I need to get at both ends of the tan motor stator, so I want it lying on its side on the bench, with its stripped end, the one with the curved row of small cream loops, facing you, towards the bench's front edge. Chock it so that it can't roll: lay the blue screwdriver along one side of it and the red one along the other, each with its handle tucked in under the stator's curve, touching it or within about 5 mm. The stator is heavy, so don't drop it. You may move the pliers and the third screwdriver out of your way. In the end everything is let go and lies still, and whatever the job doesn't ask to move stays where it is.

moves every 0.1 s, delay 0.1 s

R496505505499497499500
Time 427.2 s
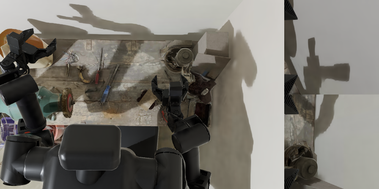C585 R534773299497560580600501503103e551754174 L402767342533556576592500460103e397765225

R491511510497494499500
R479522519494485497500
R468529527491477495500e547493559
R460532525489471491500e551485576
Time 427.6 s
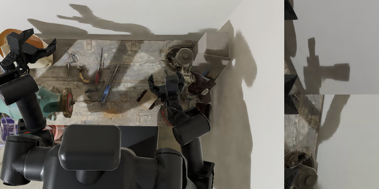C585 R527781303486566574598500519103e558754185 L402767342533556576592500460103e397765225

R455530521488468489500
R453524510489467488493
R455516504490468487493e519468581
R460512494491468486491e512464574
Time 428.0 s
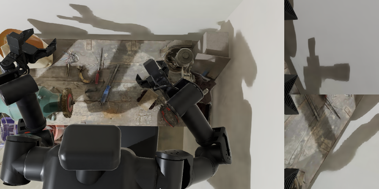C585 R508794308468581549579495561101e573746215 L402767342533556576592500460103e397765225

R466506491493469486493
R471504483494469486493
R473502479495469486495
R480502475497468485494
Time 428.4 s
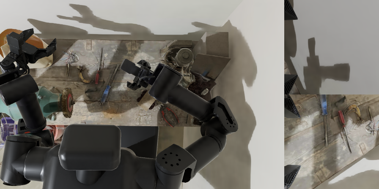C585 R493798301468592523543493590092e574732241 L402767342533556576592500460103e397765225

R485501472498466485500
R496502469499464485495e493444539
R505502469500463485500e492443533
R521504470502462485500
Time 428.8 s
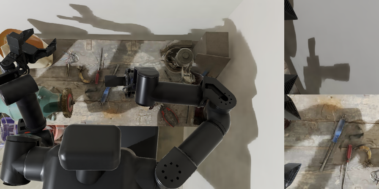C585 R487799287480598505492493599086e571714258 L402767342533556576592500460103e397765225

R528505469502461487500
R543509471502463488500
R551511477502464489500
R549511482501474491500
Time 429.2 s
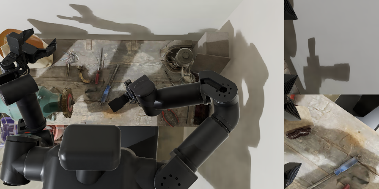C585 R498802275494600502439495579085e572694262 L402767342533556576592500460103e397765225

R541509490501482494500
R526505494500489496500
R517503497500495497500
R506501500
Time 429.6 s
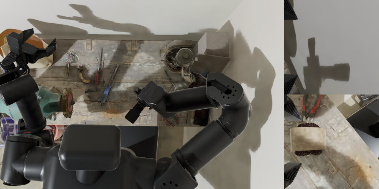C585 R512805271501600502421500562085e575685259 L402767342533556576592500460103e397765225

R502500500
hold
hold
R502504500
R503507500
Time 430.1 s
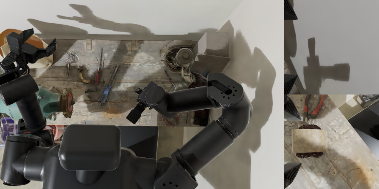C585 R513805271502600503421500561085e575685259 L402767342533556576592500460103e397765225

R503516500499500500495
R502522499499499500495
R502522498500500500491
R502519497499500500493
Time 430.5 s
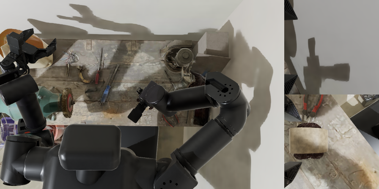C585 R514811272501600503420499560081e574688260 L402767342533556576592500460103e397765225

R501513498499500499494
R500508499
R499503499500500500460
R500501500500500500460
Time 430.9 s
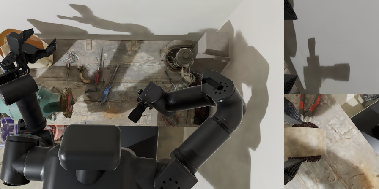C585 R514816271502600502420501560071e573691262 L402767342533556576592500460103e397765225

R500500500500500500460
R501499500500500500460
R501499500500500500460
R501499500500500500460
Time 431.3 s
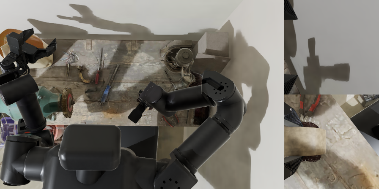C585 R514815271502600502420500560060e573691262 L402767342533556576592500460103e397765225

hold
hold
hold
hold
hold
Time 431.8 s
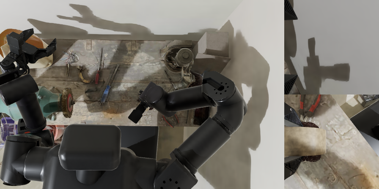C585 R514815271502600502420501561060e573690261 L402767342533556576592500460103e397765225

hold
R499499502
R499499502
R499499502
R499499502
R499496502
R499492502
R493491508501508501490
R487492515501516501490
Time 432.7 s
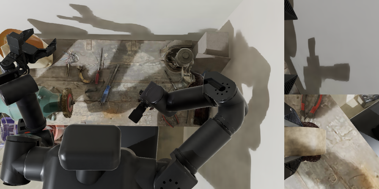C585 R515814271503600501422501563060e573690261 L402767342533556576592500460103e397765225

R481496521501520501490
R478499522501522501490
R477500522501522501490
R476500522501522501490
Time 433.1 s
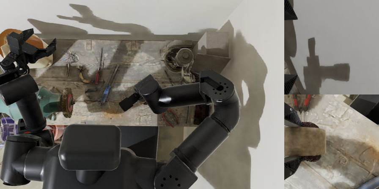C585 R510812279504600501445501584060e571697263 L402767342533556576592500460103e397765225

R477499523501523501490
R477499523501523502490
R476499523501523502490
R476499523501523501490
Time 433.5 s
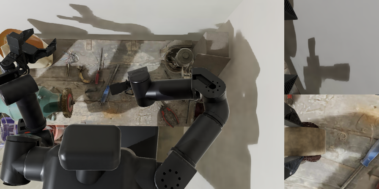C585 R503813287504600500476501597060e564707266 L402767342533556576592500460103e397765225

R479501519501519501490
R482504515500515502490
R489506507500508502490
R494507502
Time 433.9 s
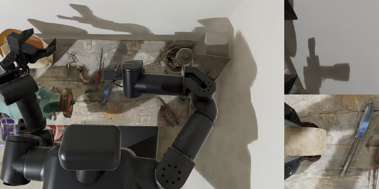C585 R497814294503600500501500600060e557717267 L402767342533556576592500460103e397765225

R497504501
R497502502
R497500503e497495504
R497500502e497495504
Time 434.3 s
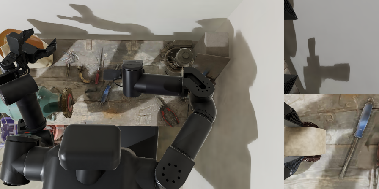C585 R496815294503600499503501600060e556718266 L402767342533556576592500460103e397765225

R498499503
R498500502
R498500502
R498500502
R498500502
R498500502
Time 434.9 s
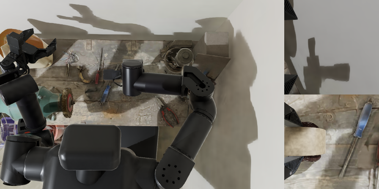C585 R496815294503600499503501600060e556717267 L402767342533556576592500460103e397765225

hold
hold
hold
hold
R500499500500500500517
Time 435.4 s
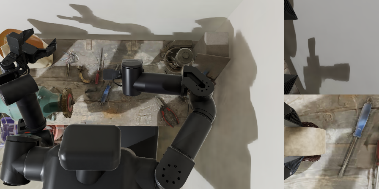C585 R496815294503600500502500600060e556717267 L402767342533556576592500460103e397765225

R500499500500500500517
R500499500500500500515
R504502496498501499507
R504499494
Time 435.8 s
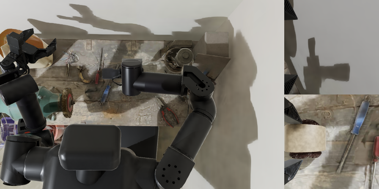C585 R495814296502600501502499600075e556716267 L402767342533556576592500460103e397765225

R502494494
R495482497499496501500e499479508
R490473498499493502500e499469511
R476481505500479504486
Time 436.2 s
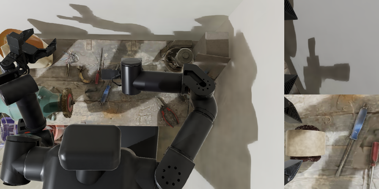C585 R493810294501600499499501600075e555712269 L402767342533556576592500460103e397765225

R461496502499465507486
R466509501500460506469
R471516502502461505476
R475522500502461503478
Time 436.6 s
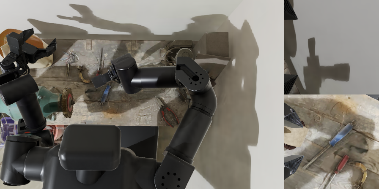C585 R477808296490599498451496587053e550701274 L402767342533556576592500460103e397765225

R475526500503460502488
R481530501503467501494e477518504
R485532499502473500500e478526501
R491526495500485500500
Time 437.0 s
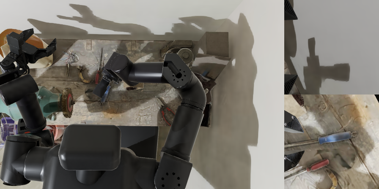C585 R466817298487599498413489548037e542703276 L402767342533556576592500460103e397765225

R498517496499495499500
R501509498
R501504497e502507498
R501502497e504506498
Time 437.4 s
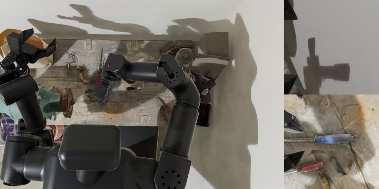C585 R464823298488599497409490540037e538708276 L402767342533556576592500460103e397765225

R501502497
R502502497
R502502498
R502501498
R501501498
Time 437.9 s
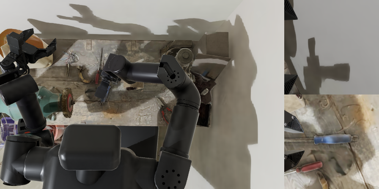C585 R464823297488599497409490540037e538709276 L402767342533556576592500460103e397765225

hold
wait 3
R500507499
R499515499
R498523498500499500489
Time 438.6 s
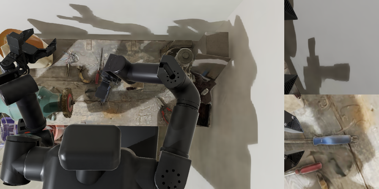C585 R464825297488599497409490541037e538711275 L402767342533556576592500460103e397765225

R497526498500499500490e494526492
R497522498500500500488e497526491
R496516496499501501493
R497509498500500501495
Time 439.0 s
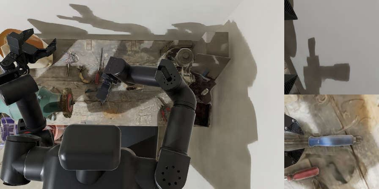C585 R464834296488599497409490540026e536718273 L402767342533556576592500460103e397765225

R497505500
R499502500500500500477
R499501500500500500477e501506497
R499500500500500500486e502506497
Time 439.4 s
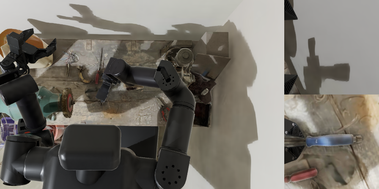C585 R463836296488599497409490540012e535720273 L402767342533556576592500460103e397765225

R499500500500500500492
R499500500500500500492
R499500500500500500492
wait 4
R500491500
R501481501
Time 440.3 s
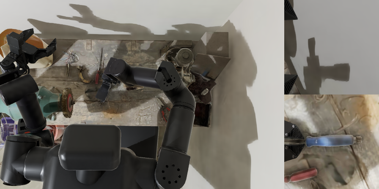C585 R463835296488599496409490540009e537720272 L402767342533556576592500460103e397765225

R510461506
R519446510
R534445515501497499492e541471497
R544450517500495498492e540472493
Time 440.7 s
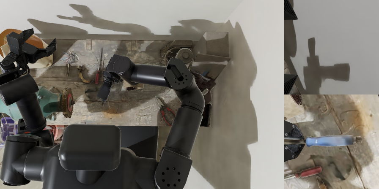C585 R469820296489599495408492539009e545712273 L402767342533556576592500460103e397765225

R554463519499494496492
R559471521499492495492
R565484523499491493492
R567494523500489492492
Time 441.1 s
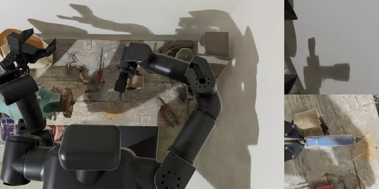C585 R491807302495600492404498528009e557703271 L402767342533556576592500460103e397765225

R563512522500488491492
R557526522499488491492
R534544516499491493492
R514557511499495495492e464539506
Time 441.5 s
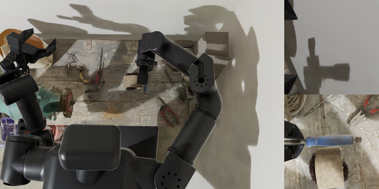C585 R514814311508599492401509510009e555703271 L402767342533556576592500460103e397765225

R497551502498497497492e465539503
R487540499
R487522500
R493511499
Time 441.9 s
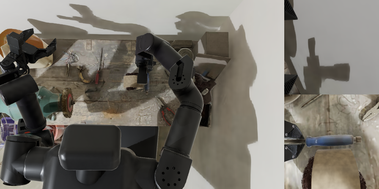C585 R513832313512599491401513506009e542716273 L402767342533556576592500460103e397765225

R499504500
hold
hold
hold
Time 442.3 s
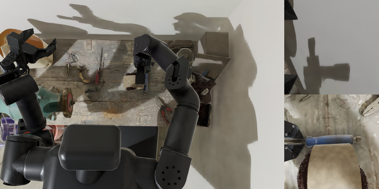C585 R512834313512599491401513506009e539718273 L402767342533556576592500460103e397765225

hold
R499501501
R496502501
R494502500
R494502499
R493502500
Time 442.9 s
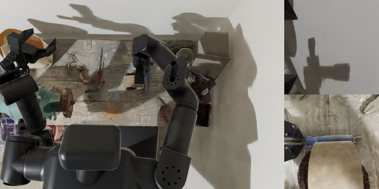C585 R510835313513599491401513506009e538718273 L402767342533556576592500460103e397765225

R493502500500499500492
R495502499e500506498
R497501499e501506497
R497501499
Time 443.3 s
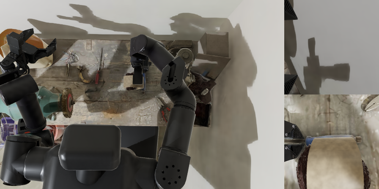C585 R509835313513599491401514505009e536720273 L402767342533556576592500460103e397765225

hold
hold
hold
hold
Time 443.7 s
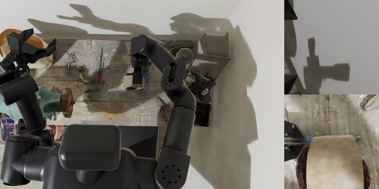C585 R508835313513599491401513505009e536720272 L402767342533556576592500460103e397765225

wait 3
R498500500
R496500500
R497500500
R497500500
R497499500
R498499500
R498499500
R498499500
R498499500
R498499500
R498499500500500501514
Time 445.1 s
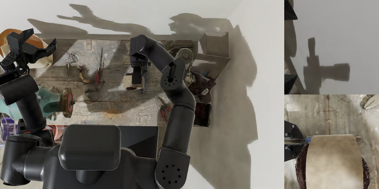C585 R508835313513599491401514505009e536721272 L402767342533556576592500460103e397765225

R498499500500500501514
R500500500500500500512
R504500501500500499505
R503496501
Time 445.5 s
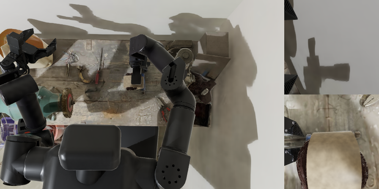C585 R506835313512599491401512505021e536720272 L402767342533556576592500460103e397765225

R501493501
R490483505503499502500
R480475508506498503500e520491499
R457478509510496508505e518496497
